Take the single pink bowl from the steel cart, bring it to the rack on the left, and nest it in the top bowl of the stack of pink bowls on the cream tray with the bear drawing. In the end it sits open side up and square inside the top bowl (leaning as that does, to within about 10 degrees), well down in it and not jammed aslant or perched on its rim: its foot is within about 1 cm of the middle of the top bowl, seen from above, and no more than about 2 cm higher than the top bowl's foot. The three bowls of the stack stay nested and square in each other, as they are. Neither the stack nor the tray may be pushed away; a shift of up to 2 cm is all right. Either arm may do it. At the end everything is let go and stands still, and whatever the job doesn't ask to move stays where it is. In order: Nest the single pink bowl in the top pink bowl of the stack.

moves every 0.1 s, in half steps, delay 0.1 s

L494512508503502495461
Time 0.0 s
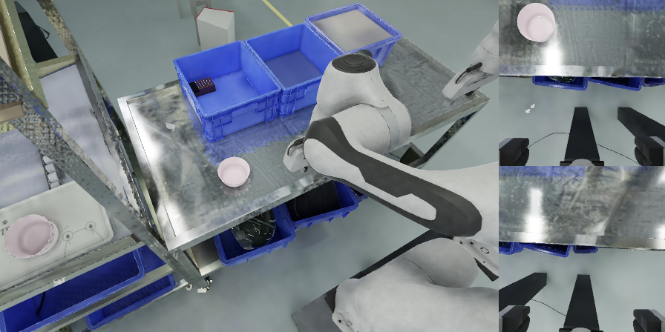C557 R659643403499600498588502547078e713570299 L546645345502600499589499546079e600570241

L486522517508506491461
L473546535516510484477
L466570549520514478500
L460596565522516479511
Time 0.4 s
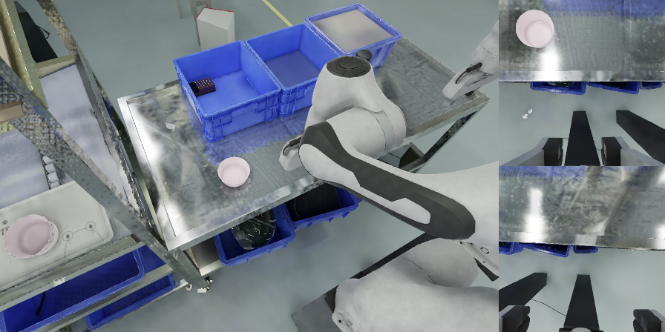C557 R659643403499600498588502547078e713570299 L543646347504600504590495544034e599569242

L458610575521518480500
L457616580518516488500
L455618578515516496500
L455616576512514504500
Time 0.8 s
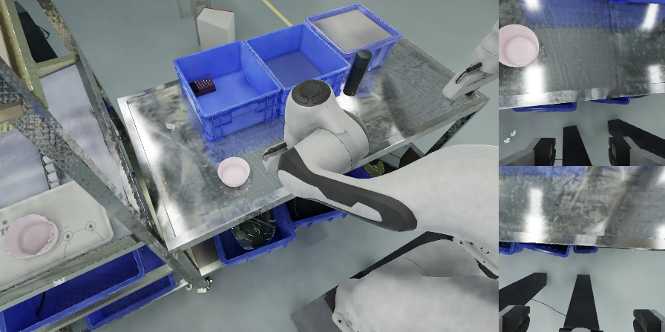C557 R659643403499600498588502547078e713570299 L536658357511598517592484536039e590565253

L454614570510512510500
L453610565507512515500
L451606563504510519500
L450602558503510524500
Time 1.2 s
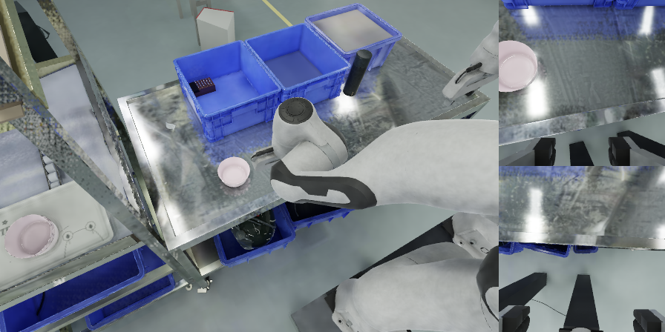C557 R659643403499600498588502547078e713570299 L529673365505597522595488529039e581562269

L447598556502508526500
L446594550502506528500
L445590547504506529500
L449582542506506531500
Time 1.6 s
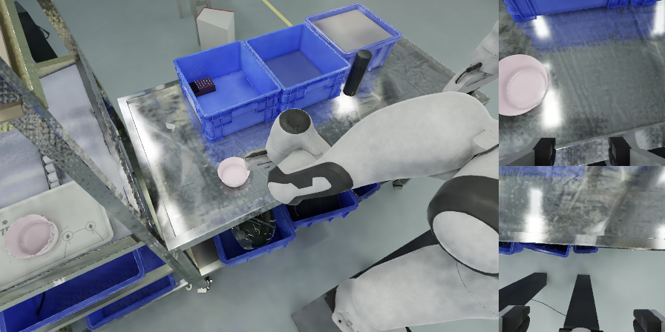C557 R659643403499600498588502547078e713570299 L522685372493596525596500527039e575563285

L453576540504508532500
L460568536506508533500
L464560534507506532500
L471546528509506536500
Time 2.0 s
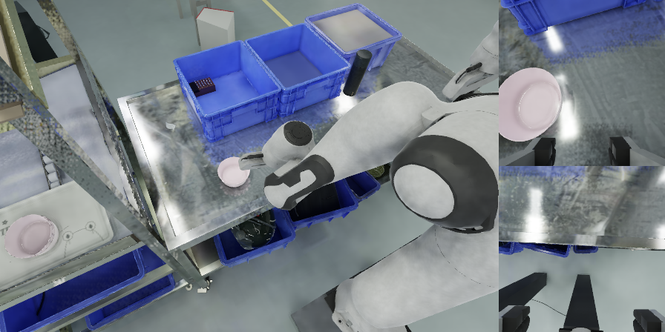C557 R659643403499600498588502547078e713570299 L515694376478593530596515524039e571567300

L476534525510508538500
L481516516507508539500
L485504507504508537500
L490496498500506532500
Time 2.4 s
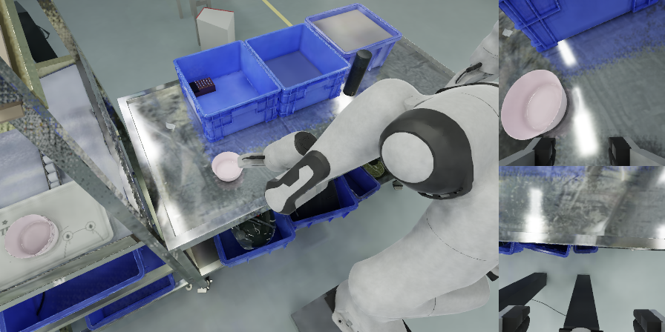C557 R659643403499600498588502547078e713570299 L511697380463586537593530522039e573572311

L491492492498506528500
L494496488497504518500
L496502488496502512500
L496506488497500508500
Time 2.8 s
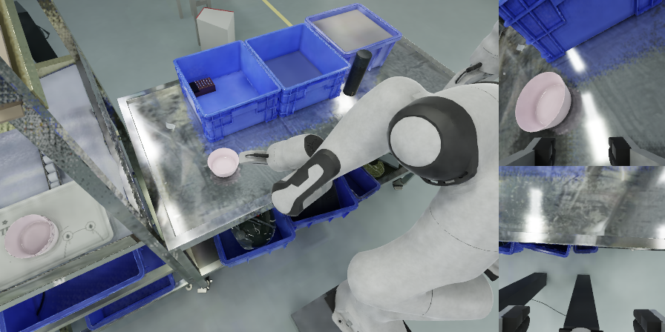C557 R659643403499600498588502547078e713570299 L510695380455581539589540520039e578573316

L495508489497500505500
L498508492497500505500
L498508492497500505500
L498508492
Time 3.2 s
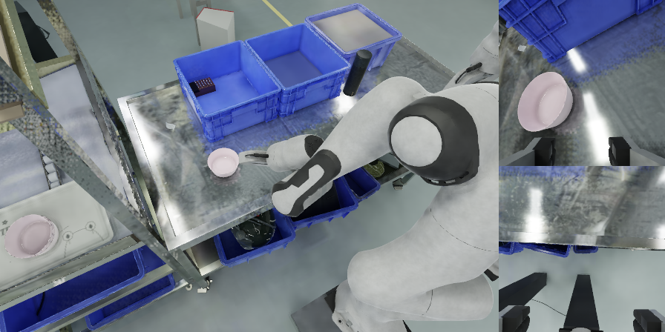C557 R659643403499600498588502547078e713570299 L510694380455580538589541519039e578573316

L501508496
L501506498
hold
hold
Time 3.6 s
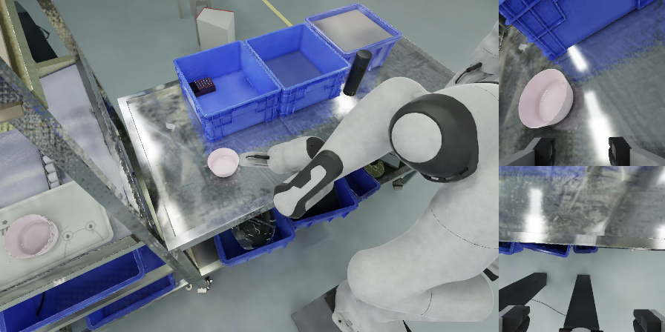C557 R659643403499600498588502547078e713570299 L510696379453580537588543519039e579574317

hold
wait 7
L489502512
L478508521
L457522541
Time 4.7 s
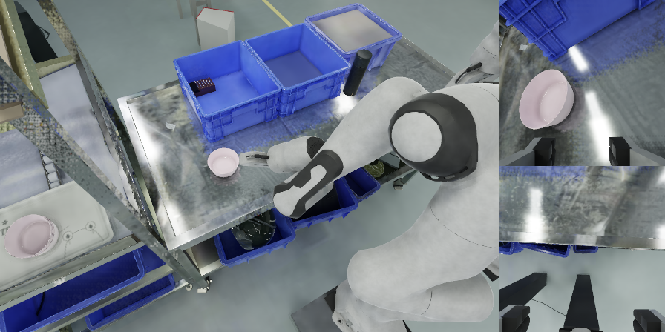C557 R659643403499600498588502547078e713570299 L509695379453580538588543519039e579575318

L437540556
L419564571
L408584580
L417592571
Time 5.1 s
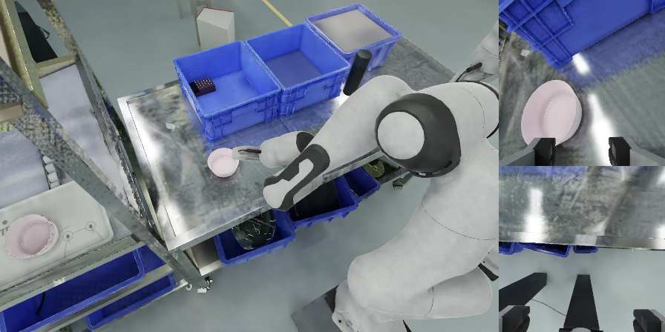C557 R659643403499600498588502547078e713570299 L502697386452579539588544519039e575578322

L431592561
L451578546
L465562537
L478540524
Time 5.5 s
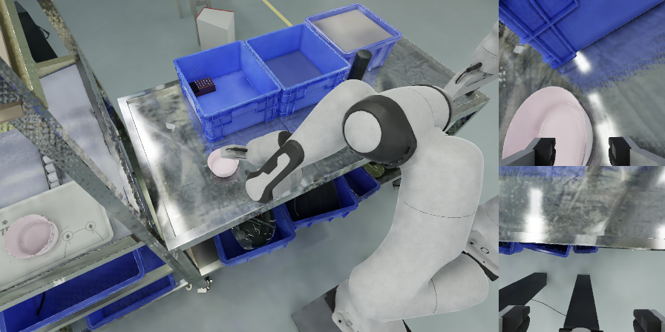C557 R659643403499600498588502547078e713570299 L493707394452579537588545519039e568588332

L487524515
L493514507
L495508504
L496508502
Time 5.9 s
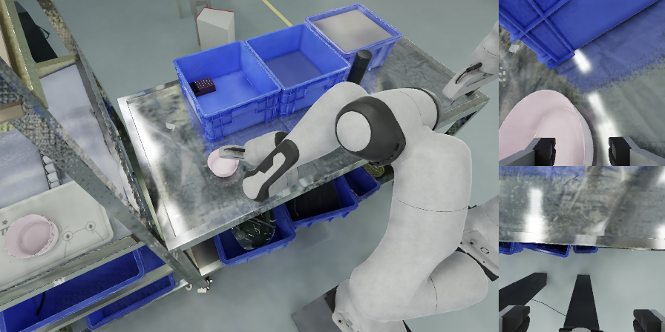C557 R659643403499600498588502547078e713570299 L491710396452579537587545519039e566592335

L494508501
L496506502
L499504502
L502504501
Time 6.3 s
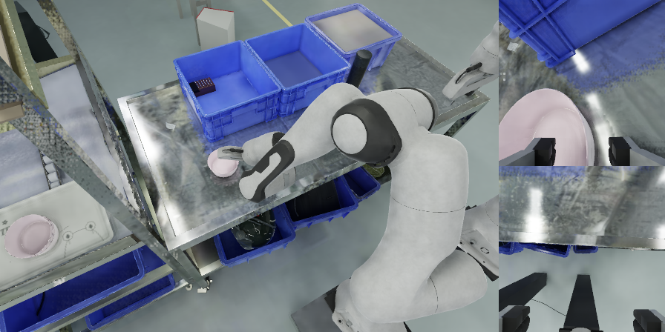C557 R659643403499600498588502547078e713570299 L490711396453580538588543519039e564592334

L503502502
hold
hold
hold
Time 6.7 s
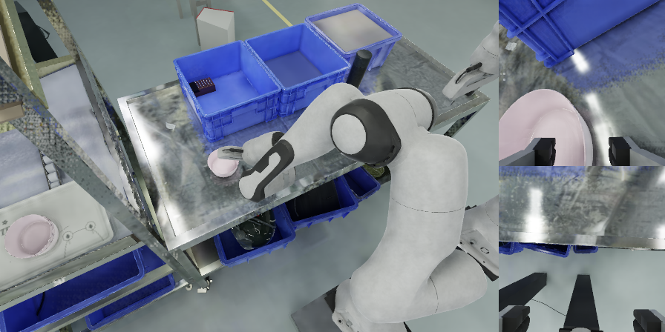C557 R659643403499600498588502547078e713570299 L490711396453580538588543519039e564592334

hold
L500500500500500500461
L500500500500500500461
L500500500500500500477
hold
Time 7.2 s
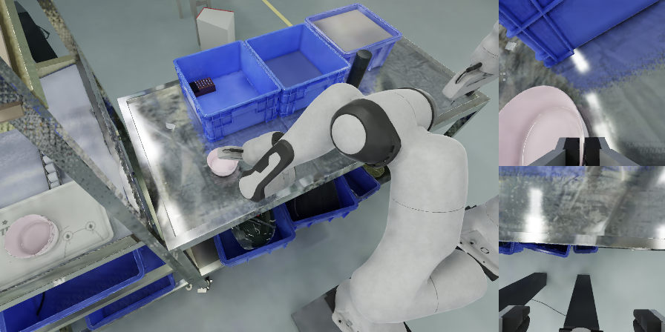C557 R659643403499600498588502547078e713570299 L490711396453580538588543519004e564592334

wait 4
L498488499
L498476499
L496450492
L494424488
L488396472
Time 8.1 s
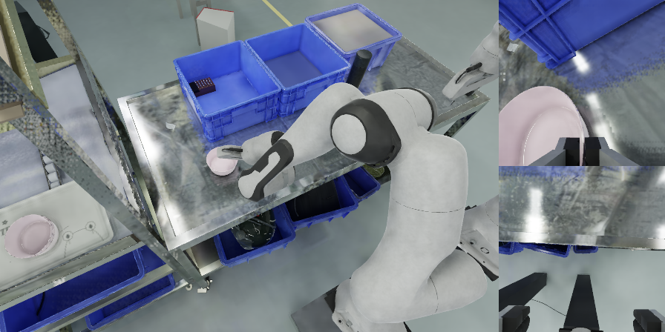C557 R659643403499600498588502547078e713570299 L489710397453580538588543519003e564591333

L486376461
L491386450
L497402442
L510436451
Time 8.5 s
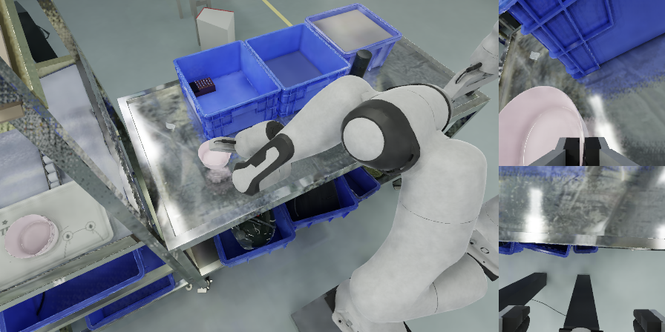C557 R659643403499600498588502547078e713570299 L484696395451579538587544521003e565584327

L516464463
L521482473
L519490479
L516490480
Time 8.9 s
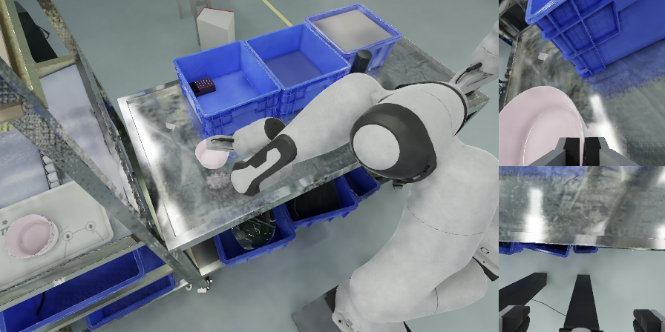C557 R659643403499600498588502547078e713570299 L483691392452579538588543522003e566579321

L517488483
L515486486
L512486489
L509490494
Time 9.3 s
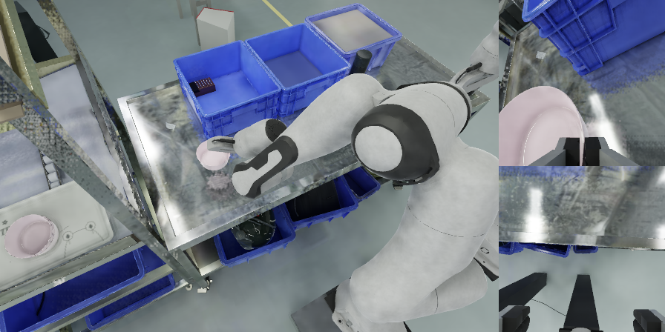C557 R659643403499600498588502547078e713570299 L484691390453580537588543519003e566578320

L505494496
hold
L499504504
L497506505
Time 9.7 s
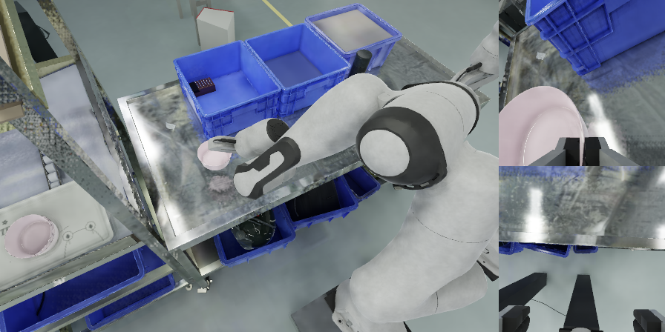C557 R659643403499600498588502547078e713570299 L486689389454580538589542519003e566577318

L497506505
L495504504
L495504504
L495504504
L495504504
L495504504
L490500493497496501497
L488496482494494498497
L480486462487490494497
L476474444482488490497
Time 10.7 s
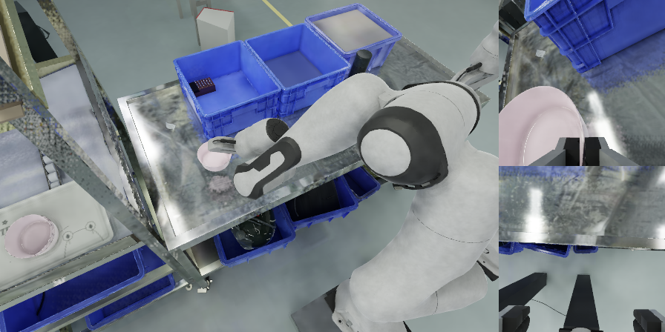C557 R659643403499600498588502547078e713570299 L485690388454581535589542519003e567576317

L473456423481488485497
L473440406481488482497
L473432377484486477497
L475430354488486475497
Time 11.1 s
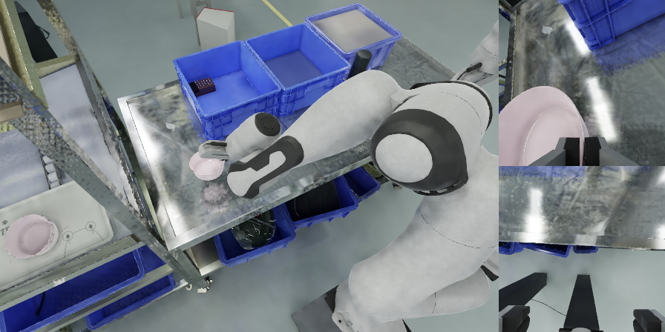C557 R659643403499600498588502547078e713570299 L479687377456587522589539522003e568573312

L484442333497488476497
L493452320504488476497
L503464317516490480497
L507472318525490481497
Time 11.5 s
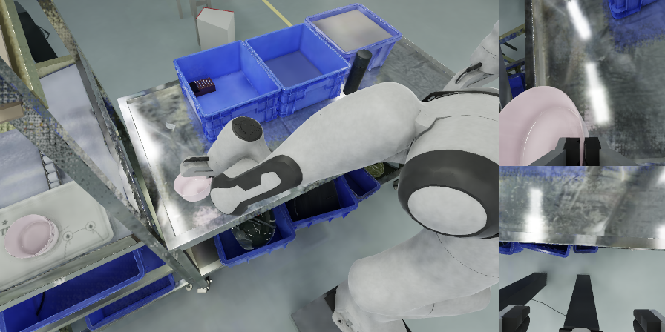C557 R659643403499600498588502547078e713570299 L472679354463592514590533528003e568567295

L503478320531490487497
L498482324532490493497
L485484336530490499497
L474488348529490503497
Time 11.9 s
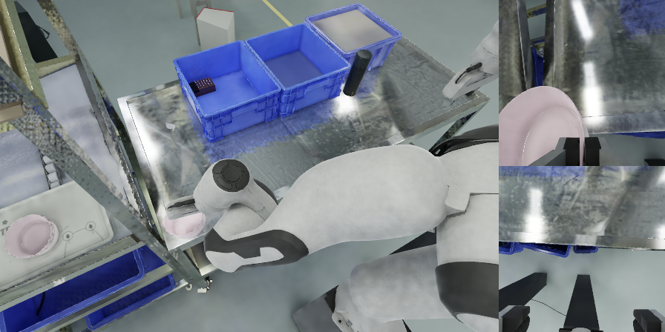C557 R659643403499600498588502547078e713570299 L468677326467592519589524539003e566564273

L460484375526492508497
L449482394522494510497
L436474424521498512497
L422468444518500513497
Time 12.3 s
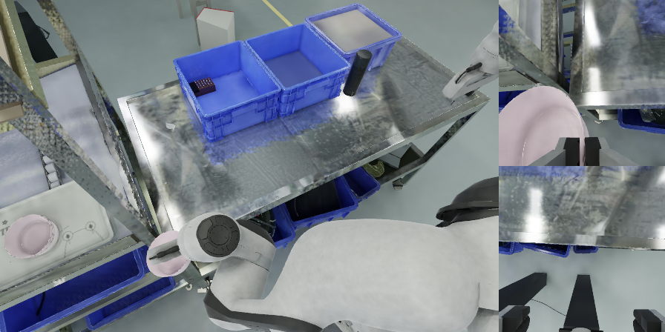C557 R659643403499600498588502547078e713570299 L460675304463589525586523546003e566565258

L408462458515502513497
L397460465515504513497
L392464469513504514497
L388468471512506511497
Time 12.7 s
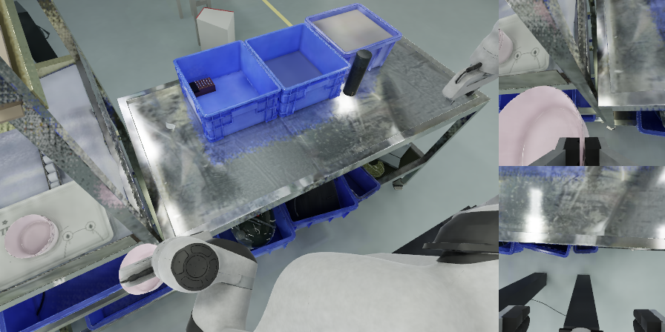C557 R659643403499600498588502547078e713570299 L447670294456585528583527548003e561568251

L386478475510506510497
L383484475510506507497
L377492478507504507497
L372500477507502507497
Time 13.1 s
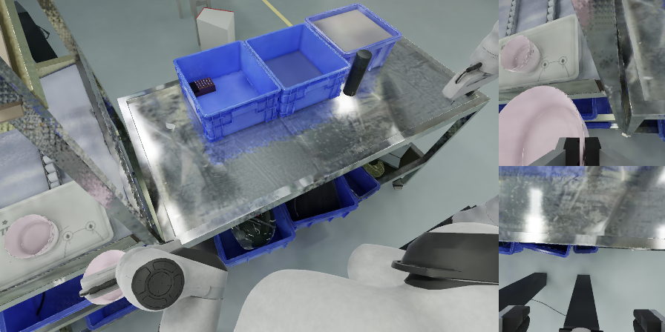C557 R659643403499600498588502547078e713570299 L431664289451582529582532548003e553572248

L373508480504502508497
L374514481503502509497
L394518485504500508497
L411522487504500505497
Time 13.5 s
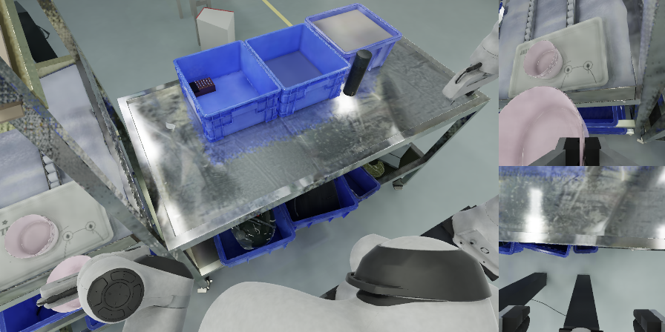C557 R659643403499600498588502547078e713570299 L414662286446579529579536549003e543578247

L440522492
L463520497
L480518498
L488516499
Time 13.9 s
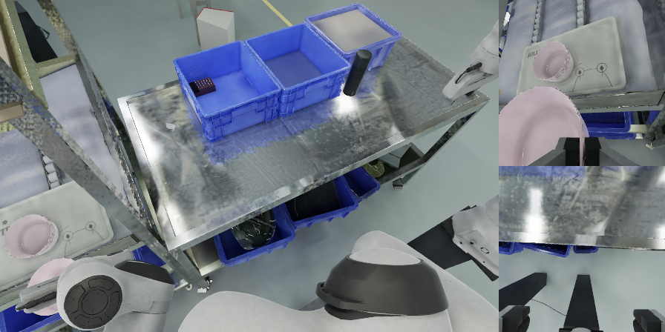C557 R659643403499600498588502547078e713570299 L406663285445578530579537549003e537583246

L492516497
L492516497
L491514499
L493512500
